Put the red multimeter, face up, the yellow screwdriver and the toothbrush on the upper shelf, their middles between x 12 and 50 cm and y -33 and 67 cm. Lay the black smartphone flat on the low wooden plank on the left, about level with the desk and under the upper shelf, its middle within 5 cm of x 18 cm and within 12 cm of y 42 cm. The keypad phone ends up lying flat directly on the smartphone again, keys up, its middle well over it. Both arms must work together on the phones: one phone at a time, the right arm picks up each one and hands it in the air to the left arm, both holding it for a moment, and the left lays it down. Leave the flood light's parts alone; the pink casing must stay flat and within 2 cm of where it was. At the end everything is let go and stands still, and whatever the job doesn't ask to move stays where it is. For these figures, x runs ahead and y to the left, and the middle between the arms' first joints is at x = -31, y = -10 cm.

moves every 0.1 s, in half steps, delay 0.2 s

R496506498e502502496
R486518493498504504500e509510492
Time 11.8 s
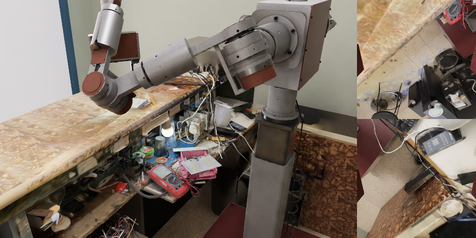C526 R593638657500600498484502599084e646621677 L452589498504600496596497526084e448574449

R470536484497510509500e518520481
R460556476496512512500e526528471
R454570471497514514500e534536461
R449580467497516517500e540540452
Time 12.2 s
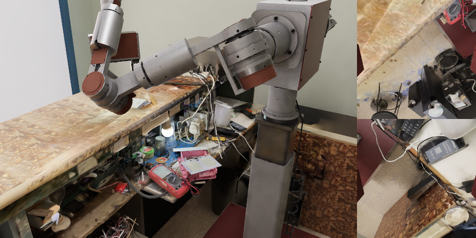C526 R588644655495600497489503599084e648624674 L452589498504600496596497526084e448574449

R448586465498516518500e547540445
R451590466499518520500e553540438
R457592464502516521500e557538433
R466590463503514519500e560532431
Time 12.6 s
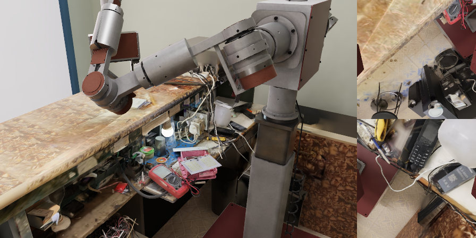C526 R576661647481598496500504600084e657632663 L452589498504600496596497526084e448574449

R472582461503512519500e562526430
R479574461503510519500e562520430
R487566463505510518500e561514433
R493554464507508517500e557508441
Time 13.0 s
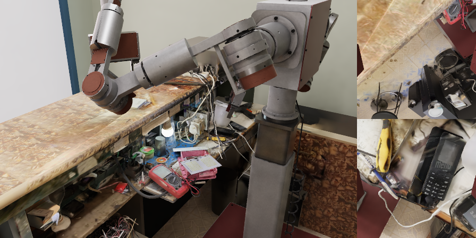C526 R568680639465594501510503599084e669639648 L452589498504600496596497526084e448574449

R498542465506504516500e551504447
R502532470503502512500e540502456
R503524476503500508500e529500468
R504514488e518500483
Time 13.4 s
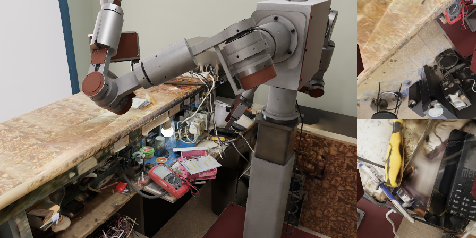C526 R566690631453588506515501599084e680641636 L452589498504600496596497526084e448574449

R502504499e507500496
hold
hold
hold
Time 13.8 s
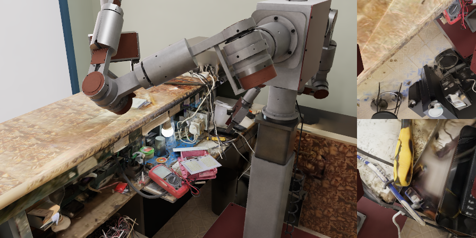C526 R566693628451587507515501599084e683641632 L452589498504600496596497526084e448574449

hold
R501500502501500502479
R501500502501500502479
R501502502500500500492
R500500500
hold
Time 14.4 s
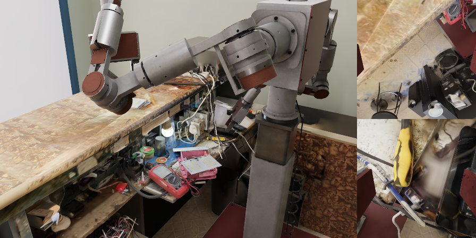C526 R566693628450587507515500599065e684641632 L452589498504600496596497526084e448574449

hold
hold
R500500500500500500478
R500500500500500500478
R500500500500500500492
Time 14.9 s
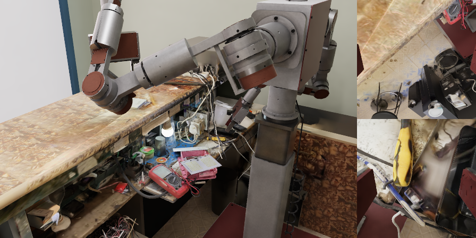C526 R566693628450587507515500599056e684641632 L452589498504600496596497526084e448574449

hold
hold
hold
hold
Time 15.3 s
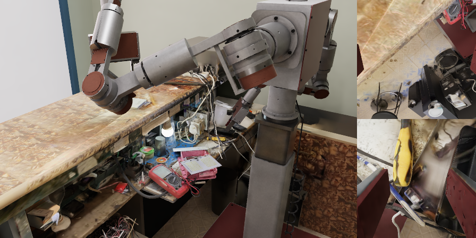C526 R566693628450587507515500599042e683641631 L452589498504600496596497526084e448574449

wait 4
R486516497500502500500e487506492
R456550491500506500500e462518475
R437570482e444524463
R449554481500502500500e453518469
R476522489e478508486
R494504499
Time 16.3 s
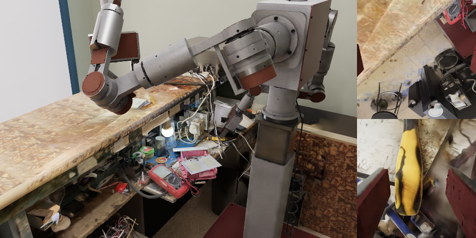C526 R558704626451587509518500598042e677644627 L452589498504600496596497526084e448574449

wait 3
R500502500
R500504500
R500504500
R500504500
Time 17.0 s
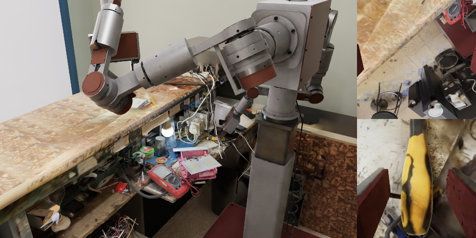C526 R556705625451587509518500598042e674645626 L452589498504600496596497526084e448574449

R500504500
R502506499500502500500
R502506499
R501506497
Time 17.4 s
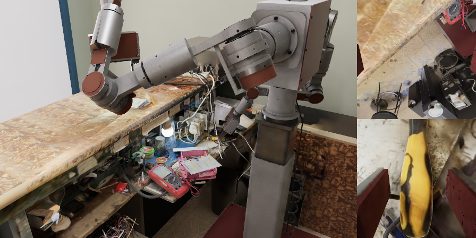C526 R556706626451587509518500598042e674645626 L452589498504600496596497526084e448574449

R499504498
R500504500
R500506500
R502506499
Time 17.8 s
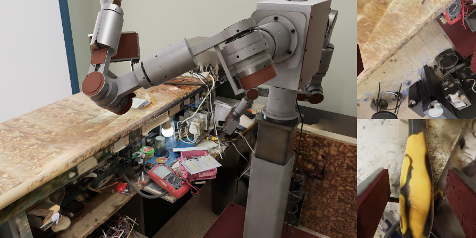C526 R555707625451587509519500598042e674645625 L452589498504600496596497526084e448574449

R502504499
R500504500500502500500
R500506500
R502506499
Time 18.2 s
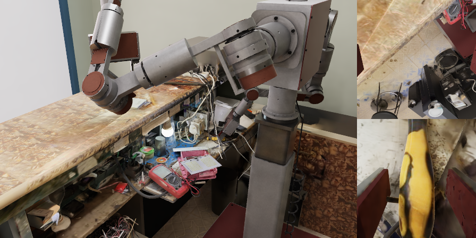C526 R556708625451587510519500598042e674645625 L452589498504600496596497526084e448574449

R502506499
R500506500
R500504500
R500504500
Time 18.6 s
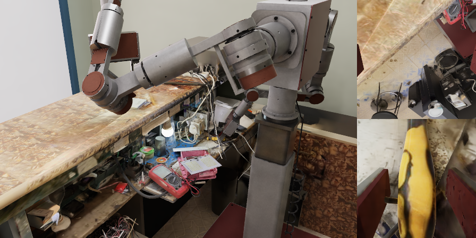C526 R556709625451587510520500598042e675645624 L452589498504600496596497526084e448574449

R500506500500502500500
R500500500500500500500
R500500500
R502496499
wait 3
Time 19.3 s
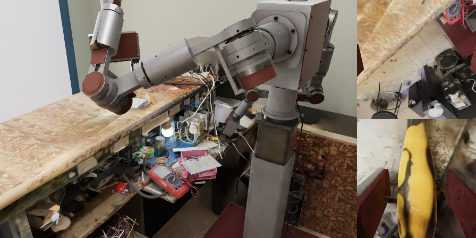C526 R556709625451587510520500598042e675645624 L452589498504600496596497526084e448574449

hold
R500498500500500500491
R500496500500500500491
R500498500500500500464
R500500500500500500466
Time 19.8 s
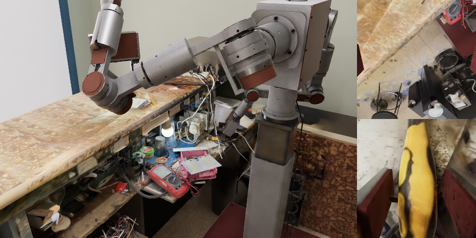C526 R556709625451587510520500598035e675645624 L452589498504600496596497526084e448574449

R500500500500500500475
R500500500500500500475
R501500502500500500475
R512484497
R523468494
R515480497
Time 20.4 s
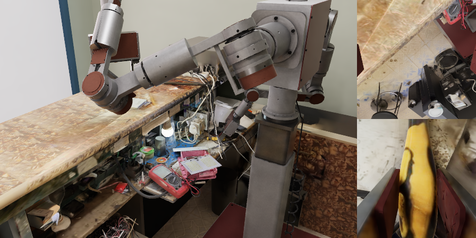C526 R556708625451587510519500598025e675645624 L452589498504600496596497526084e448574449

R504496499
hold
hold
hold
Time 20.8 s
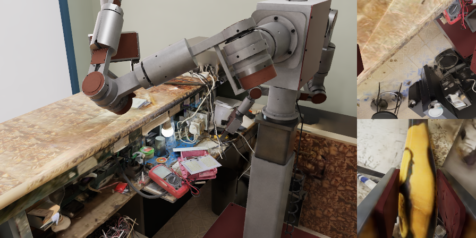C526 R559705624451587509519500598025e677644625 L452589498504600496596497526084e448574449

R503498501e502498506
R508494504496498498490e505496518
R517490508493494497490e507492536
R527484511492492496490e514486553
R536478514490490492490e513480566
R545470513488488489490e517474575
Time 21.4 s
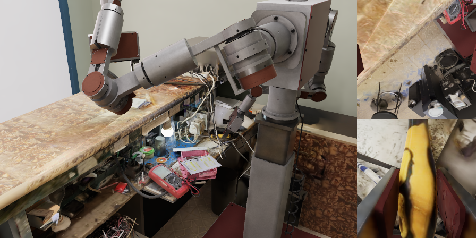C526 R562704625453588505517504598025e679643630 L452589498504600496596497526084e448574449

R557464513487486487490e519466583
R565458512487484487490e523458585
R576454509487482484490e525450584
R584450507486482483490e526446582
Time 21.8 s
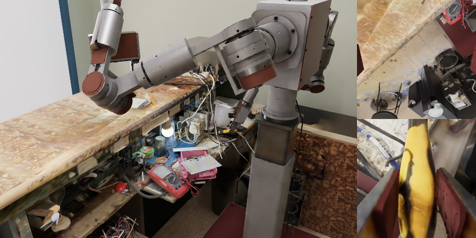C526 R573696627460591492508513599025e683636646 L452589498504600496596497526084e448574449

R588446506485482481490e528440578
R592444504488482482490e528438570
R592444501488482482490e528438560
R587446500488484482490e527442552
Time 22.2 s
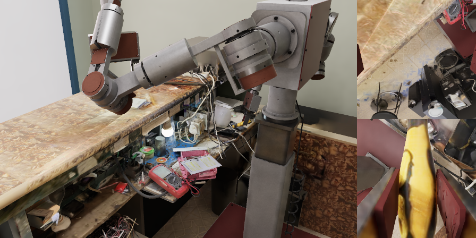C526 R591685628475594476497524597025e689625663 L452589498504600496596497526084e448574449

R577452499490486485490e525448541
R567460499492488488490e521456532
R550468500495492489490e514468522
R527482501498496494490e506482513
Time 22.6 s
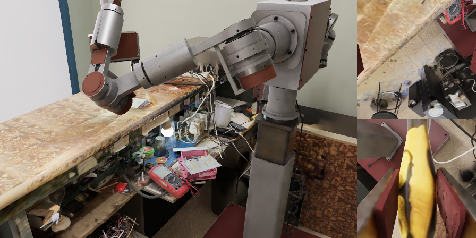C526 R609674627489593466489533594025e694614673 L452589498504600496596497526084e448574449

R509494499e503492505
hold
hold
hold
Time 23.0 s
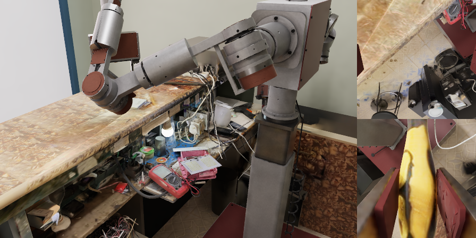C526 R614670627494593464487535593025e696610676 L452589498504600496596497526084e448574449

hold
R491498494498498501490e492506498
R468494478496492505490e466526496
R438486455496484512490e434548491
R412474433495476518490e399564486
R394460417494470521490e364570480
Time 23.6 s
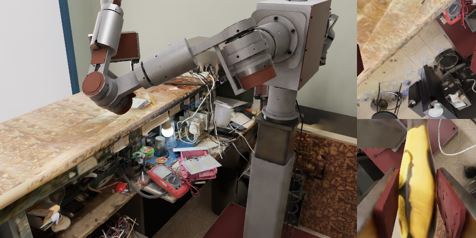C526 R609669623493592463482536592025e690614675 L452589498504600496596497526084e448574449

R384448405497464524490e337566472
R380432392500458529490e314554463
R389420387503456529490e301534454
R402414390507454529490e300510446
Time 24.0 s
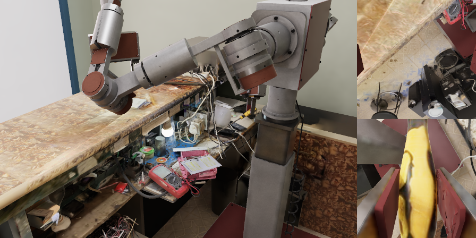C526 R587660605488590458455533583025e660627670 L452589498504600496596497526084e448574449

R419412393512454528490e309490440
R435414402513458527490e325474436
R453422416514462524490e354464436
R469436429512468521490e383462443
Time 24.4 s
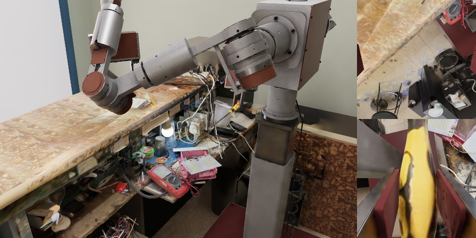C526 R568642582483590459425515564025e620629659 L452589498504600496596497526084e448574449

R482454447511476517490e418468456
R489472469507486510490e452478472
R495490489502496503490e483492489
hold
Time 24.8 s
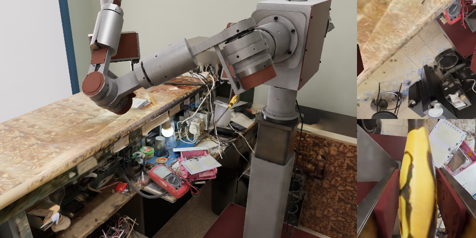C526 R562630569479590462412499547025e598622648 L452589498504600496596497526084e448574449

hold
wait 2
R493498500498502501490e499500498
R470492498498508504490e496500491
R444484499497518507490e488500479
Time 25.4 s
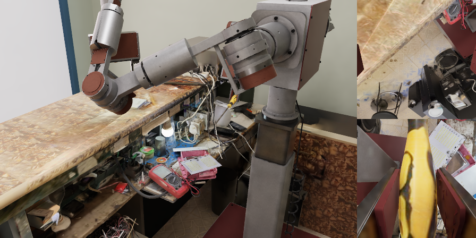C526 R561630568479590463411498546025e595621647 L452589498504600496596497526084e448574449

R421476500494526509490e483502468
R401470503492534510490e481502460
R389468509492540510490e476500453
R382466518491544508490e476498446
